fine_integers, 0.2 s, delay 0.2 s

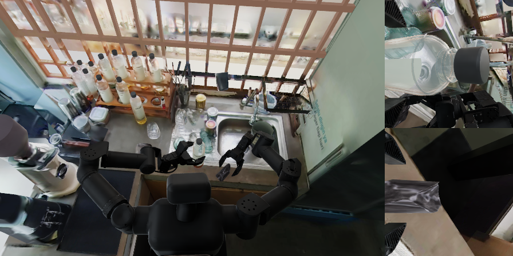R 352 -217 26, -47 40 -79, 64 77 0, 84. L 421 -64 163, 53 -73 -42, -81 -59 0, 100. Camera -169 -21 1292, 55 0 -84, 1 -100 0
35235,-21721,2568,-8513,-23529,-2975,8406,42110,-6440,16254,20490,-10509,13107,10017

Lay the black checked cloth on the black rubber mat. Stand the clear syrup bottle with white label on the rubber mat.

35107,-21604,1787,-8440,-23545,-2941,2005,42577,-7026,16129,20514,-10519,13105,4992
